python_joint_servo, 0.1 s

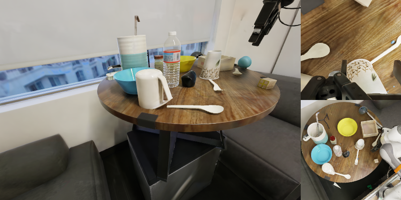R joints 0 -36 -19 -142 6 112 -23, 379 -86 143, 13 26 -96, -11 96 24, 67. Camera 205 489 191, 74 -48 -48, -57 -82 -7
arm.servo_j([0.000, -0.623, -0.332, -2.477, 0.103, 1.955, -0.397])
arm.gripper.move(0.067)

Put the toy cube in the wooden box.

arm.servo_j([-0.125, -0.791, -0.167, -2.665, 0.019, 1.982, -0.096])
arm.gripper.move(0.054)
